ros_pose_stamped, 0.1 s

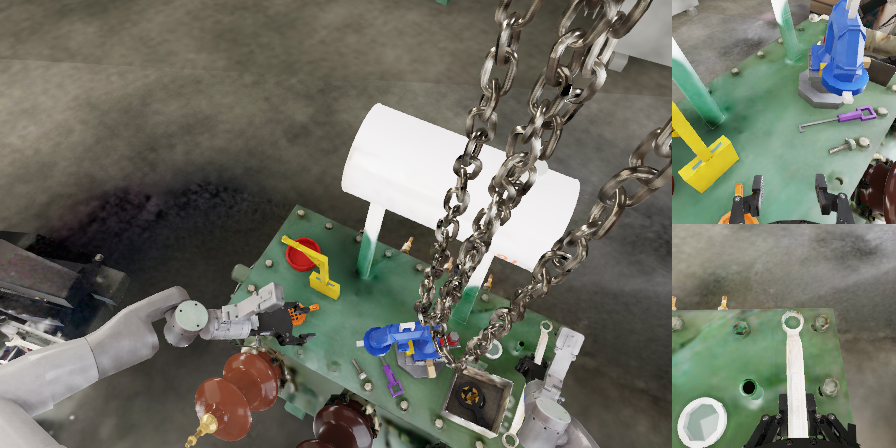R 600 -281 35, 72 -4 -69, -4 -100 1, 16. L 435 210 117, 53 -67 -52, -78 -62 0, 51. Camera 149 0 1107, 47 22 -86, 43 -90 0
right_pose: {position: {x: 0.5999, y: -0.2810, z: 0.0350}, orientation: {x: 0.919, y: -0.017, z: 0.395, w: 0.014}}
right_gripper: {position: 0.0163}
left_pose: {position: {x: 0.4346, y: 0.2098, z: 0.1165}, orientation: {x: 0.784, y: -0.379, z: 0.442, w: 0.214}}
left_gripper: {position: 0.0511}

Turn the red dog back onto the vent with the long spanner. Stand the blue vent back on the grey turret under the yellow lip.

right_pose: {position: {x: 0.5979, y: -0.2802, z: 0.0281}, orientation: {x: 0.920, y: -0.016, z: 0.392, w: 0.015}}
right_gripper: {position: 0.0000}
left_pose: {position: {x: 0.4292, y: 0.2424, z: 0.0973}, orientation: {x: 0.786, y: -0.372, z: 0.445, w: 0.213}}
left_gripper: {position: 0.0518}
